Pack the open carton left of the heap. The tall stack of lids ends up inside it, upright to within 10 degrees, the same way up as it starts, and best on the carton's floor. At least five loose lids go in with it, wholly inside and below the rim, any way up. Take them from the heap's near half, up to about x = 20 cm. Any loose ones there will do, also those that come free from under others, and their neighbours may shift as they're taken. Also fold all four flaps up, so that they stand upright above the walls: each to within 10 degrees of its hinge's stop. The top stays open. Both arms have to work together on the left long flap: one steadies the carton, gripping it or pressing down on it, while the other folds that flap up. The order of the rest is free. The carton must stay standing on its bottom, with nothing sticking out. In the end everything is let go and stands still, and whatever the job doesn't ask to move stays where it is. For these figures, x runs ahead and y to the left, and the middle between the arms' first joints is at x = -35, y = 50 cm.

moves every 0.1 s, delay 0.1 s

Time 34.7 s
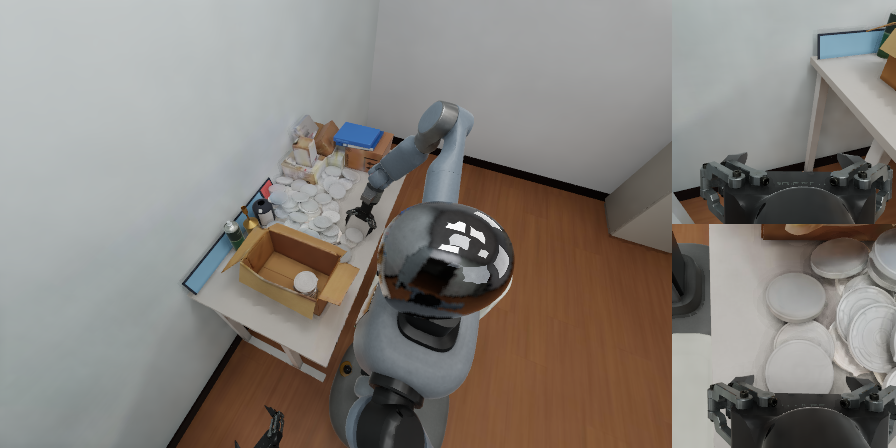C553 R520760428470592476417488555103e577613420 L436741254439557555565497576104e572708207

R497509497
R497508498
R498508498
R499506499
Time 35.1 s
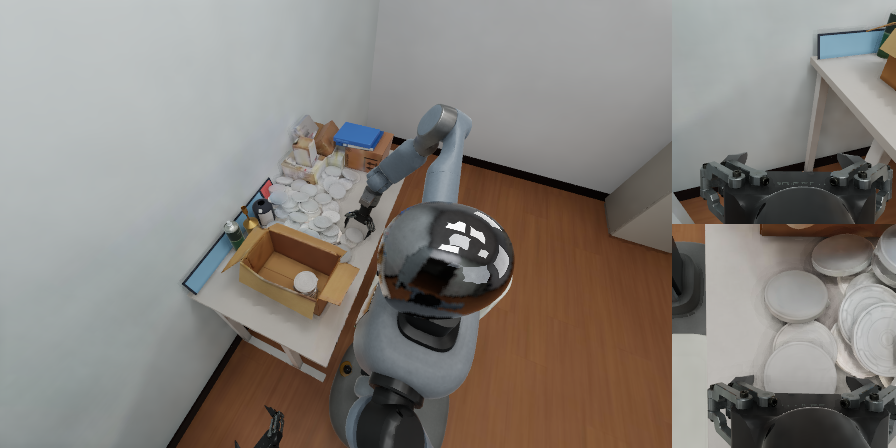C553 R519763427470592476417488555103e577616421 L436741254439557555565497576104e572708207

R499504499500500500460
R499503500500500500460
R500502500500500500469
R500501500500500500478
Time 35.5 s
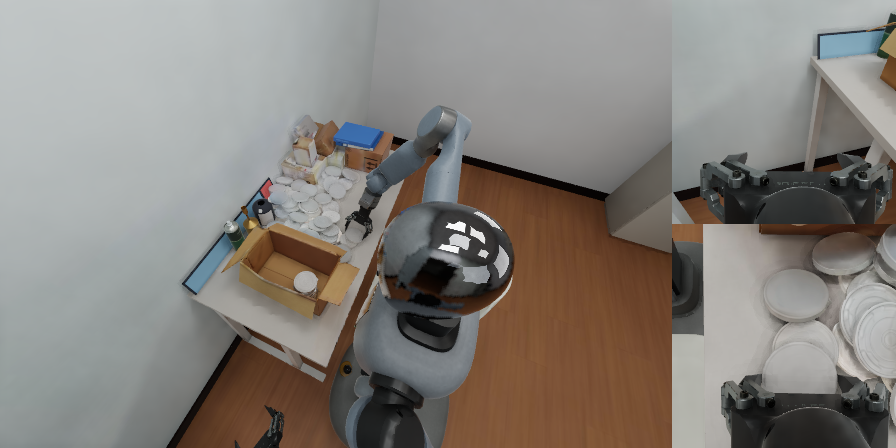C553 R518765427470592476417488555085e578617422 L436741254439557555565497576104e572708207

R500495500500500500478
R500489500500500500478
R500485500
R501486498
